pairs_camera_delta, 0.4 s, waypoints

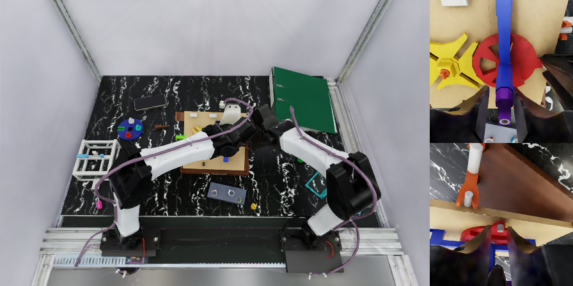R 112 -16 991, -14 -1 99, 30 95 6, 20. L 38 -7 951, 1 -28 96, 100 5 0, 30. Camera 968, -1 -51 -86

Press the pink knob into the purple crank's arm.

R: position x=+3 y=+0 z=-3 rotation rx=-0.2 ry=+0.1 rz=-0.1 grip=+1 | L: position x=+2 y=-5 z=-18 rotation rx=+1.2 ry=+1.4 rz=-0.4 grip=+1
